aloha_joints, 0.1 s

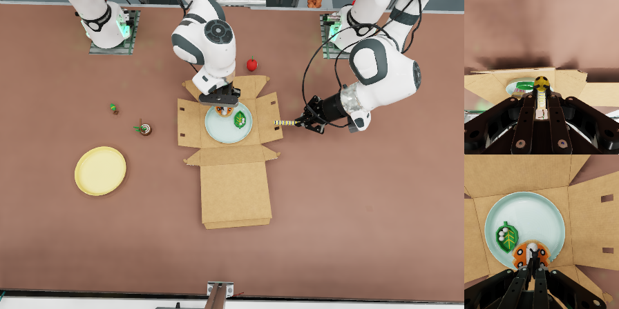R joints 41 29 15 -111 -11 139 66, 350 -17 75, -1 -1 -100, -5 -100 1, 9. L joints -8 9 -12 -138 -64 143 -56, 449 251 123, -1 -60 -80, 100 -1 -1, 13. Camera 838 29 927, -32 -1 -95, -2 100 0
[-0.139, 0.157, -0.217, -2.417, -1.122, 2.488, -0.984, 0.15, 0.711, 0.513, 0.262, -1.938, -0.193, 2.421, 1.144, 0.11]

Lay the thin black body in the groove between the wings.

[-0.139, 0.157, -0.217, -2.417, -1.122, 2.488, -0.984, 0.00, 0.712, 0.538, 0.259, -1.922, -0.200, 2.447, 1.140, 0.00]
